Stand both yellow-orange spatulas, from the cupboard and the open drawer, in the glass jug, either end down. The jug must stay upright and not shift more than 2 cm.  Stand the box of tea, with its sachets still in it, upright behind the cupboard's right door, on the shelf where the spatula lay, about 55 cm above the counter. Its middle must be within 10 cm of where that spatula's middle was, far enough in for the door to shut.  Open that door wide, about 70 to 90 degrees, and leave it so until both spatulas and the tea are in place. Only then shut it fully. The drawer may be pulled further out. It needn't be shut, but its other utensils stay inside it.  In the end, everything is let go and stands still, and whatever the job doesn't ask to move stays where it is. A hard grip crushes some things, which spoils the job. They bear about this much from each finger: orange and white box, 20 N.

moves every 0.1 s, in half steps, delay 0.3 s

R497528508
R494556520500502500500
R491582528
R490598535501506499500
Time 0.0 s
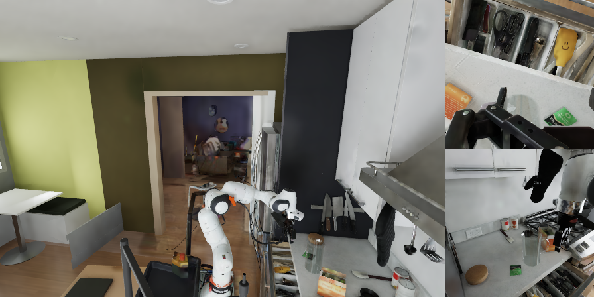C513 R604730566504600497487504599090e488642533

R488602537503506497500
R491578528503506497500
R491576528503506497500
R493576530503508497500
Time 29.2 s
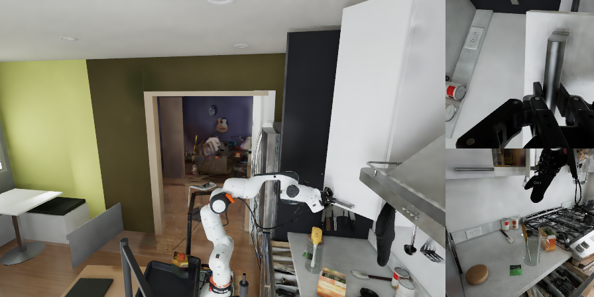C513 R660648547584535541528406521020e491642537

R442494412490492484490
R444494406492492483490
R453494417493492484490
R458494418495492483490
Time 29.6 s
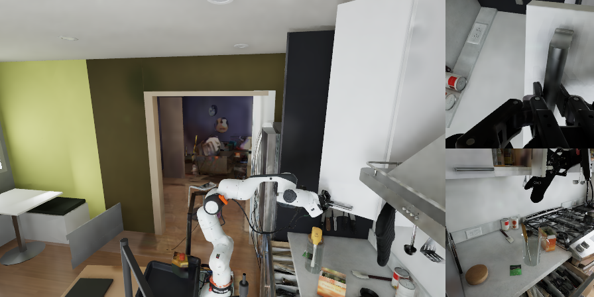C513 R652648537583534544524407527020e485643536

R465494425496492484490
R470494435499492484490
R474494445499492487490
R479494464500494489490
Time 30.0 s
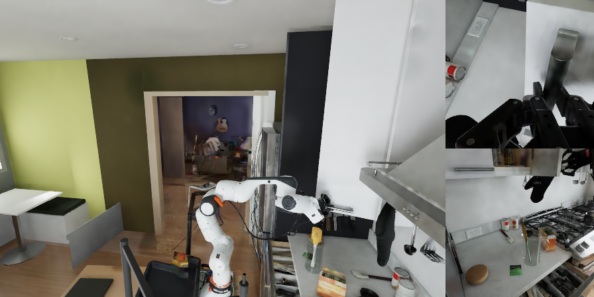C513 R647648525583531546518407531020e482643534

R482496476502494490490
R483496480502494490490
R483496480500492492490
R482496479501492493490
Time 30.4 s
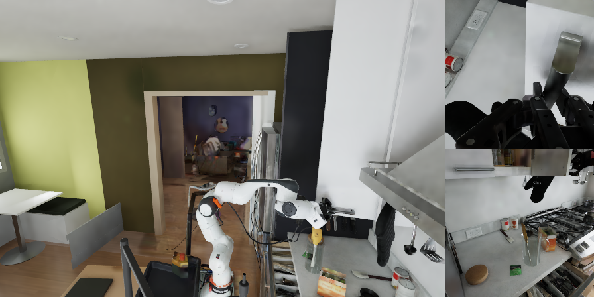C513 R645648517583529547513407533020e482643533

R483496477501494493490
R482496476501494493490
R482496476500494492490
R483496480501496493490
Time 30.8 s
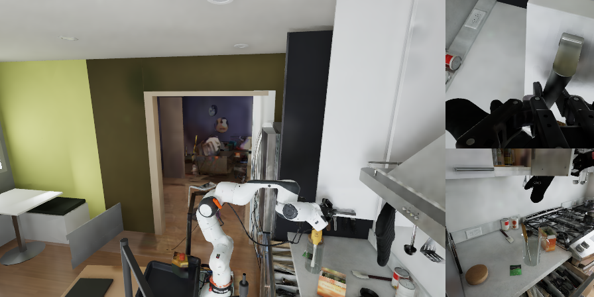C513 R645648515583527549511407534020e483643532

R483496486501496493490
R483496491501498493490
R483496494503498494490
R483496494503498494490
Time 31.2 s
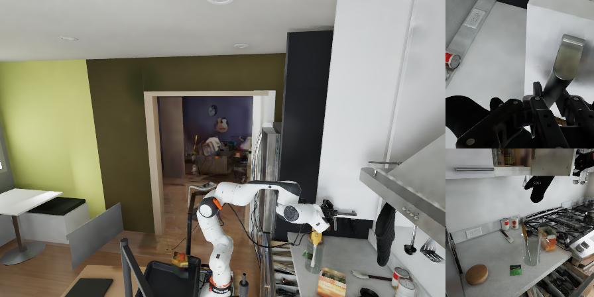C513 R645648512583527550509407534020e483643531

R483496494503498494490
R483496494503498494490
R483496494503498494490
R483496494503498494540
R483496494503498494540
R483496494503498494540
R484498504500496494540
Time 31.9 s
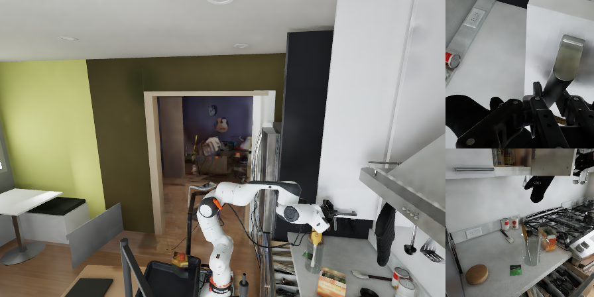C513 R645648512583527550509407534020e483643531

R465494501499494496540
R446488491499496499540
R422482486500504500534
R407482488501512504525
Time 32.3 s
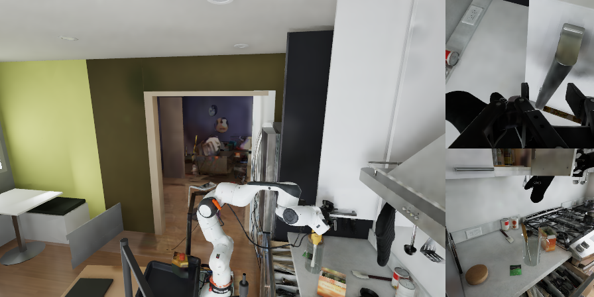C513 R643647509583524550508406533051e482643531

R411488498501514507516
R406494516504524513507
R406500527505532517500
R420504530504534518500
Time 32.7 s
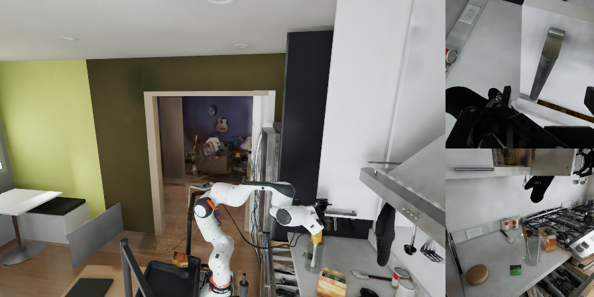C513 R635644506585522549507405532086e476644533

R419504537504538518500
R418502542507544518500
R435504530504540516500
R447500546504540516500
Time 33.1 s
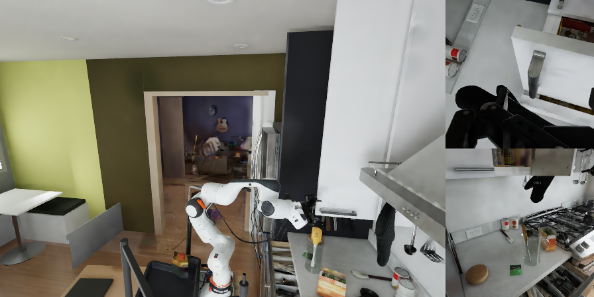C513 R622642509588525540515405527090e464650542

R461498558504542516500
R477498556506540514500
R491494565504540513500
R501492569506540511500
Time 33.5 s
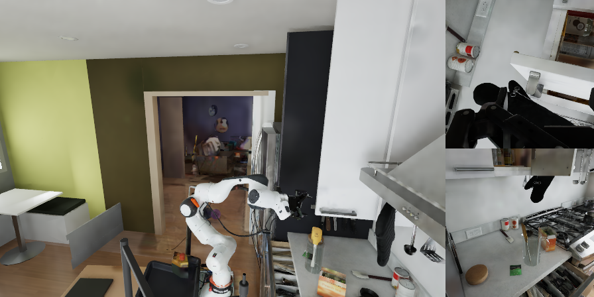C513 R613641517591531527525406521090e454658554

R509488575506540511500
R511488551503532509500
R518482553503532506500
R528476557503532506500
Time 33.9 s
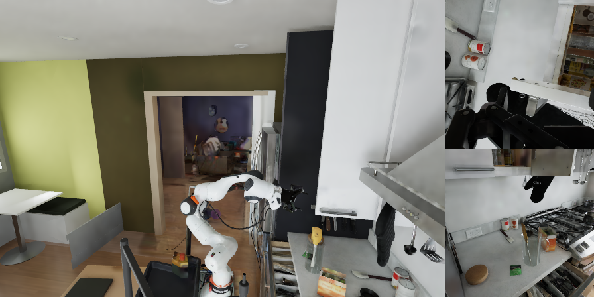C513 R611641529592537515535407514090e453665566

R537472570504534507500
R559472563504534507500
R577474550504532507500
R590478535504528507500
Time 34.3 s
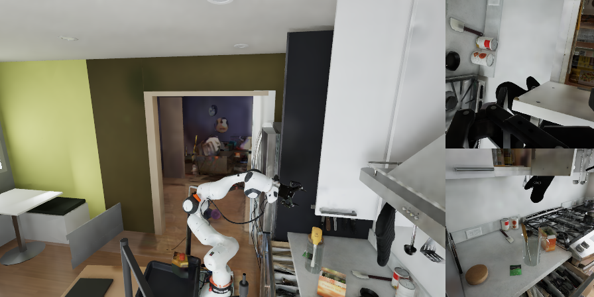C513 R612641539591541504540409507090e455670575

R603480514504522507500
R612482500504518504500
R618480489506512503500
R592476491504508501500
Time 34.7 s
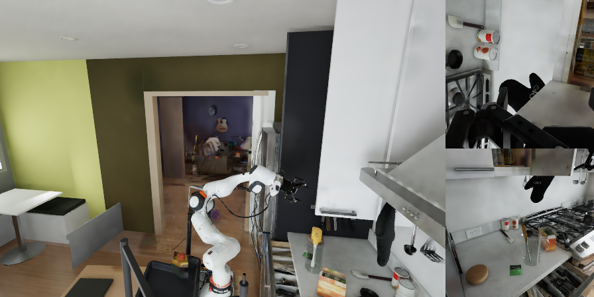C513 R621641546590544492544410501090e464671583

R595472491504506499500
R599470495503506497500
R610472496503508497500
R589472500503506497500
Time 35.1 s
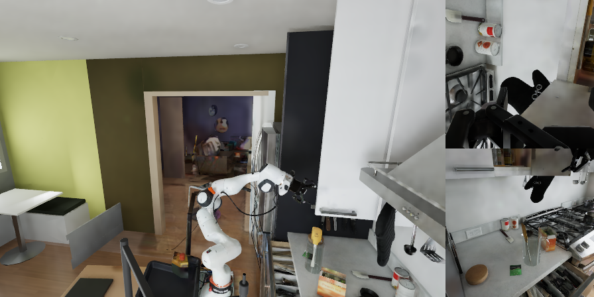C513 R633642544587547487547412497090e476667584

R595472497504506496500
R598470497504506496500
R610470496503508494500
R592470500503506494500
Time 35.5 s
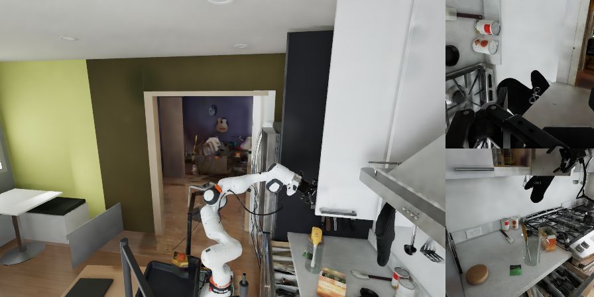C513 R644643542586549484549413495090e486662582

R593468498503506494500
R596466498504506493500
R608464498504506493500
R589464502504504493500
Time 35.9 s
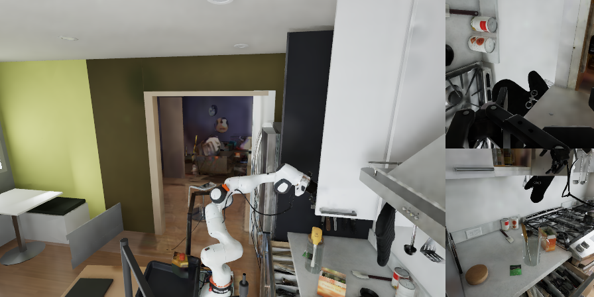C513 R656645540584550482550414493090e496659580

R592462500504504493500
R596458501506504492500
R605460501506504492500
R612460500506504492500
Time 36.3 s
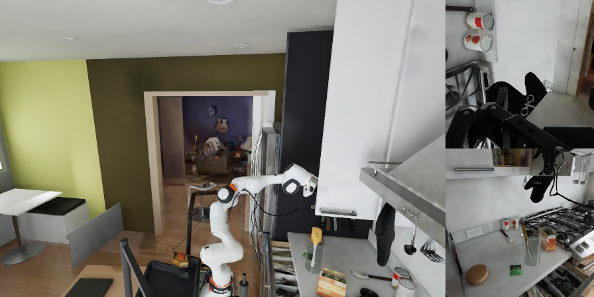C513 R667646537583552479551415491090e507658576

R613458498506502492500
R593454504506502492500
R582452507504500490500
R569450513506500492500
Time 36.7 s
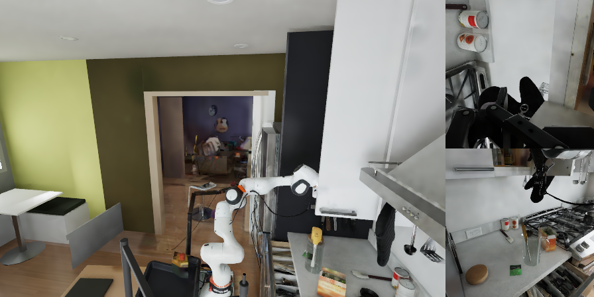C513 R681648535582553477552415489090e519658572

R561450519504498493500
R545450520504498493500
R538450519503500492500
R532452519503500492500
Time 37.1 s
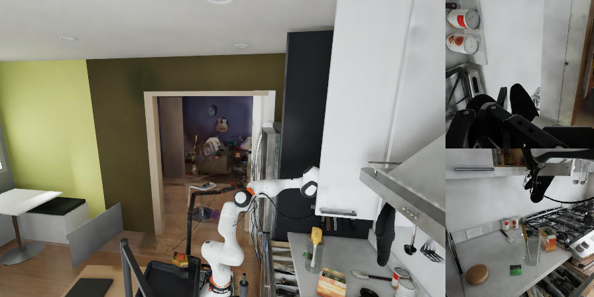C513 R693649532582553476551415488090e531661567

R529454522503500492500
R529454522503500492500
R527454521503500492500
R527454521502500490500
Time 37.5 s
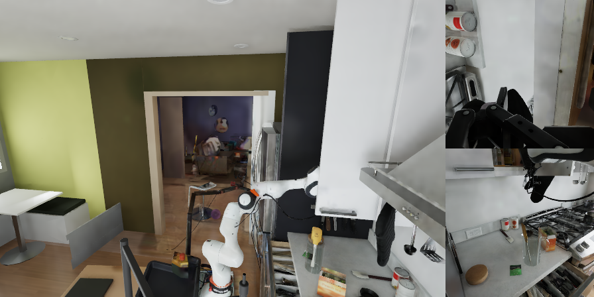C513 R698649531581553477552415488090e537662564

R527454521503500489500
R522454523504500490500
R517454526504500490500
R511452528504500490500
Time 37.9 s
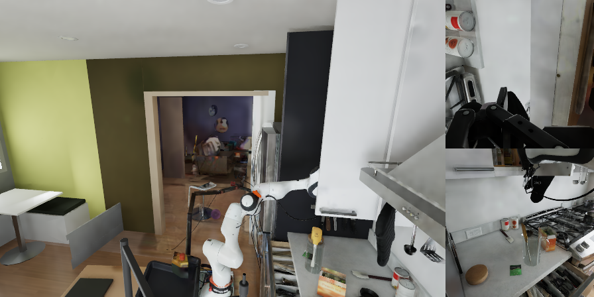C513 R701650530581553476552415489090e541664562

R507450530504500490500
R507450530504498490500
R505452528504498490500
R504458524503498492500
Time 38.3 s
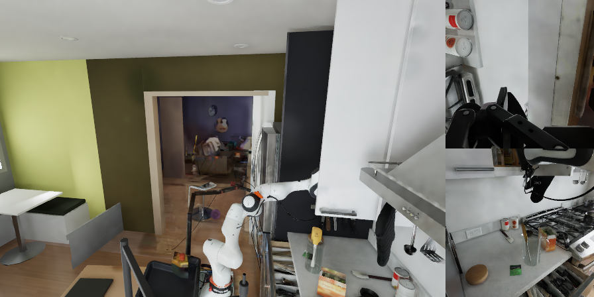C513 R703650530581553476552415489090e543665561

R503470517503498494500
R501484510
R500494503
hold
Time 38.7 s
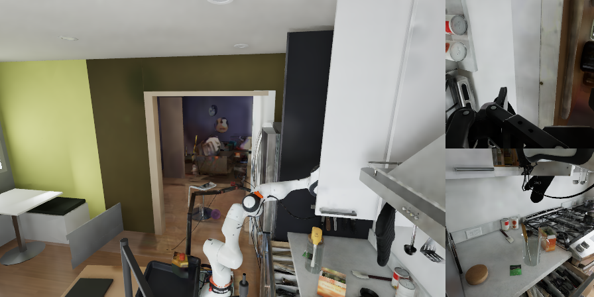C513 R704645533583551477549414488090e543665561

hold
hold
hold
hold
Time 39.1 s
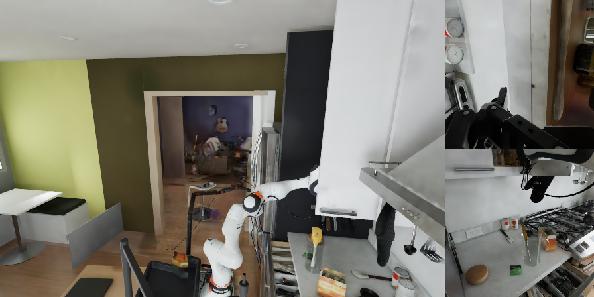C513 R704644533584550477548413487090e544665560

R507508499
R517514497
R524518496
R530516493
R533514493
R535514493
R537516495
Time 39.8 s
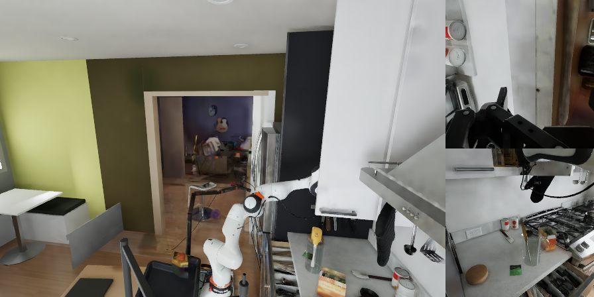C513 R705646533583551478549414486090e545666559

R538516496
R538516496
R538516496
R533518499
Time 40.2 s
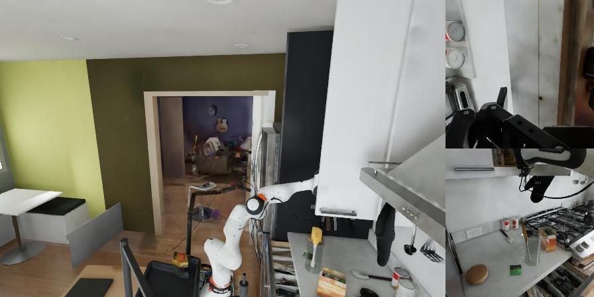C513 R710648532583551479549414486090e549668557

R527518499
R518520502
R511520503
R506518503
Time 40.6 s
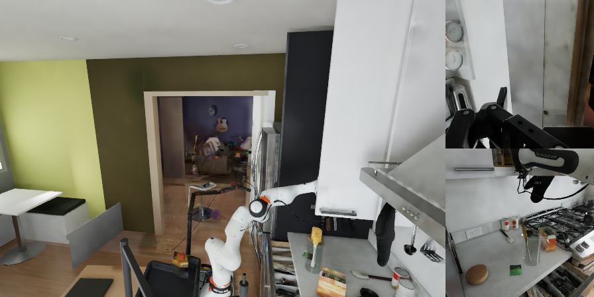C513 R714652531583551479549414487090e553671555

R500518503
R493518504
R484518504
R476518507
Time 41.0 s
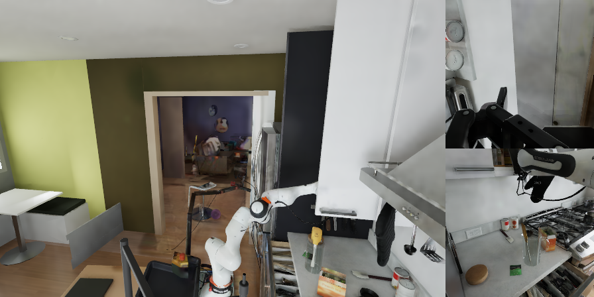C513 R715654531583552478550414487090e554672555

R467518507
R462516507
R459516507
R458516505
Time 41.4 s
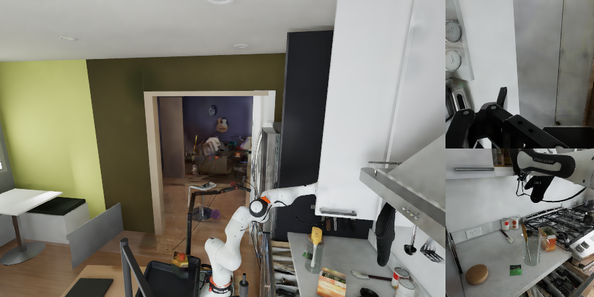C513 R715654532584550477548413487090e553672557

R456516504
R456516501
R456516501
R458516500
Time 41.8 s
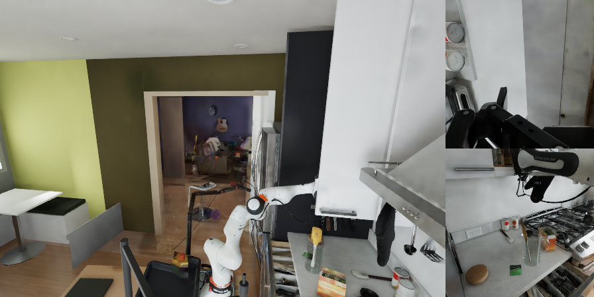C513 R711654533584550477547413485090e549670561

R458516500
R458516497494498503500
R459514495494498503500
R465504495493500499500
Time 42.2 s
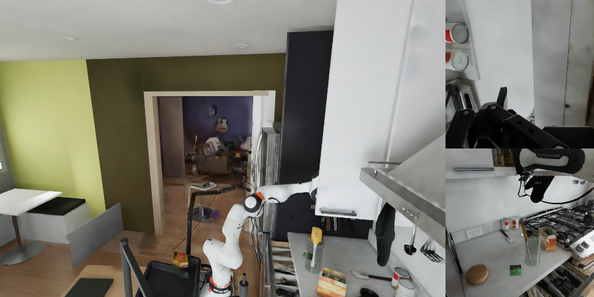C513 R707654534584550478547413485090e544668563

R472494494492502494500
R476482490490504490500
R480468486490506484500
R483462474489508480500
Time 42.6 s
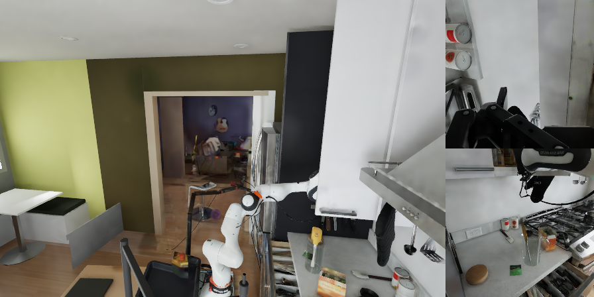C513 R704654535584549478547413484090e541666566

R483460466489512477500
R482464459489514474500
R481466455490514473500
R481468457490514473500
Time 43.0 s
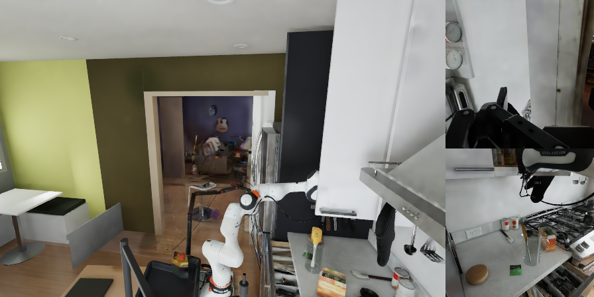C513 R702649534587543476541410485090e538665567

R481470460490514476500
R483478472492512480500
R486486483493508487500
R489492491494506491500
